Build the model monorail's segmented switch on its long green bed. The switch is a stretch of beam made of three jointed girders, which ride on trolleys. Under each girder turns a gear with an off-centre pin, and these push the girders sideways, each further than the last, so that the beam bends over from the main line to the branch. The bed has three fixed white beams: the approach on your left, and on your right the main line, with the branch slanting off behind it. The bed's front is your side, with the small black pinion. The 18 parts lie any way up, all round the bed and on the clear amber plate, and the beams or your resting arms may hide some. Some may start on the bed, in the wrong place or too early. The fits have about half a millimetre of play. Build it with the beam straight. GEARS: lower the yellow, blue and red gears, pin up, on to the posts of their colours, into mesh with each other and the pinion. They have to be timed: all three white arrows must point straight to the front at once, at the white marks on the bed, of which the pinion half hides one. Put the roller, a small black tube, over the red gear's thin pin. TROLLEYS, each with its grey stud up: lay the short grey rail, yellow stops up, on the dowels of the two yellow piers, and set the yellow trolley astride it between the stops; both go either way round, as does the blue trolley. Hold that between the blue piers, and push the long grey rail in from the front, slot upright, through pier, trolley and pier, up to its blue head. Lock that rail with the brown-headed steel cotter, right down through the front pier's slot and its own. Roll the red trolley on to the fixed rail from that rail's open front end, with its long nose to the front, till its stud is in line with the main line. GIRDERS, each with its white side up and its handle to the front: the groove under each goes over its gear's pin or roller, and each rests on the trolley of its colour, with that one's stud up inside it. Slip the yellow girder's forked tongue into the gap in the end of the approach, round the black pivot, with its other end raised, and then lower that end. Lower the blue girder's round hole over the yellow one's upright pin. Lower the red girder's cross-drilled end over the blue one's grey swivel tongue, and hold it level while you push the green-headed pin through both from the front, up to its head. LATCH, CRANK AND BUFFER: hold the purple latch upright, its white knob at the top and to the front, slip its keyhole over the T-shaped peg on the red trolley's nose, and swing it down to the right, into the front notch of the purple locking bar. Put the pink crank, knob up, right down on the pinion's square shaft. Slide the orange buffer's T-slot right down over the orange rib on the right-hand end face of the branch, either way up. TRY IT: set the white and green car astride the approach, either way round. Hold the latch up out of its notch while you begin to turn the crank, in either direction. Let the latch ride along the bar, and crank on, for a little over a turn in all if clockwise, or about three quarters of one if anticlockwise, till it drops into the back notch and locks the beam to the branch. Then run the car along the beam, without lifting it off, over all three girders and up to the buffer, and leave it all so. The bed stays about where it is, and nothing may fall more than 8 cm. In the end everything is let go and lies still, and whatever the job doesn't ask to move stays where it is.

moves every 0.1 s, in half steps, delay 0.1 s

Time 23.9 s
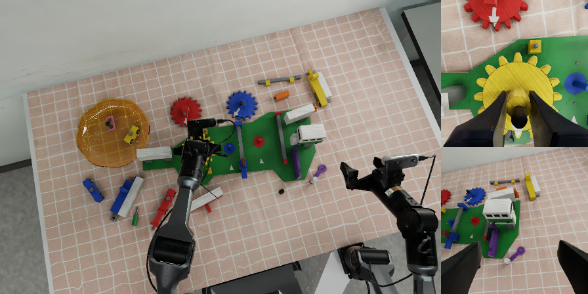C575 R590732301480569569598513515090 L480777323497597526600501508024

L499504498
hold
hold
hold
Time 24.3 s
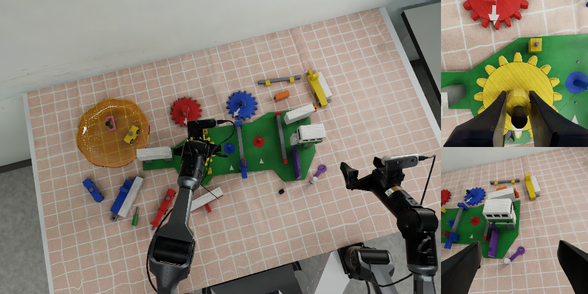C575 R590732301480569569598513515090 L480778323497597525600501508024

hold
L498504501
L494506500
L494510500
L494512500
L494512500
L496512501
